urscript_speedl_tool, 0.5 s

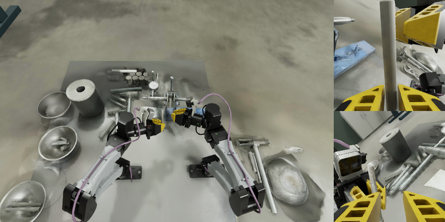R 52 690 403, -92 14 37, 39 51 77, 25. L -7 733 368, 93 17 31, 36 -50 -79, 14. Camera 969, 2 85 52, 100 -2 0

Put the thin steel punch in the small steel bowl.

speedl(in_tool([0.030, 0.244, -0.142, -0.98, 0.57, 1.03]), a=5) # right
rq_move(187) # right
speedl(in_tool([0.126, -0.179, -0.123, 0.82, 0.16, -0.26]), a=5) # left
rq_move(255) # left
